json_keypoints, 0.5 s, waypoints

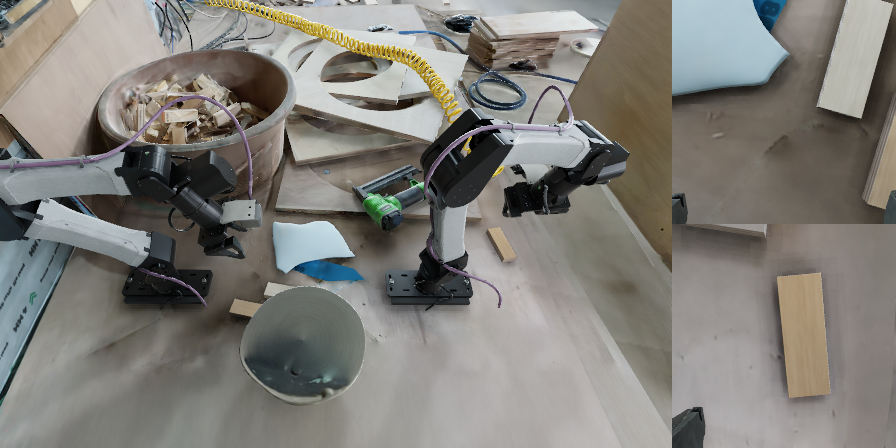R 116 -517 162, 33 2 -95, 10 -100 2, 68. L 33 117 153, 4 -43 -90, -100 -10 0, 68. Camera -442 -95 793, 63 1 -77, 1 -100 0
{"right": {"points": [76.8, -519.1, 275.3, 111.6, -473.3, 161.1, 120.1, -561.3, 162.6]}, "left": {"points": [28.6, 169.4, 261.3, -10.3, 113.3, 153.3, 77.1, 121.7, 153.2]}}

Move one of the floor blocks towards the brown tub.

{"right": {"points": [68.6, -539.6, 209.9, 97.5, -490.9, 95.4, 110.6, -577.5, 95.3]}, "left": {"points": [2.2, 131.1, 195.1, -51.9, 71.8, 95.6, 35.0, 57.6, 95.7]}}
